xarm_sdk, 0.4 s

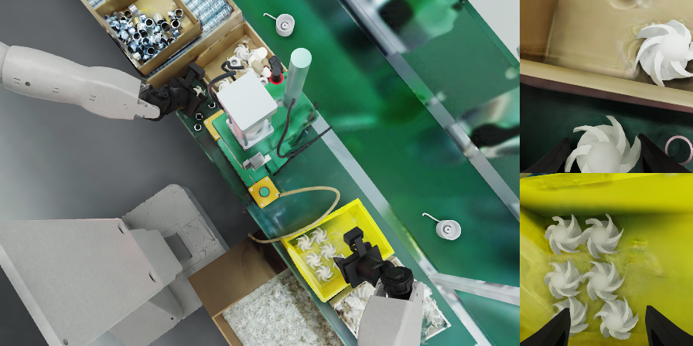R 514 -299 96, -17 40 -90, 97 -10 -23, 53. L 449 318 20, 54 11 -83, 25 -97 4, 49. Camera 397 -85 1117, 6 9 -99, 82 -58 -1
right.set_servo_cartesian([513.7, -299.5, 95.9, -165.7, -21.6, 78.8])
right.set_gripper_position(505)
left.set_servo_cartesian([448.7, 318.3, 20.4, 177.6, -33.4, 15.6])
left.set_gripper_position(463)

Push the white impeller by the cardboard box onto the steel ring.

right.set_servo_cartesian([508.3, -294.8, 71.4, -165.2, -21.4, 78.8])
right.set_gripper_position(500)
left.set_servo_cartesian([445.1, 321.1, 6.3, 177.6, -29.3, 15.5])
left.set_gripper_position(56)
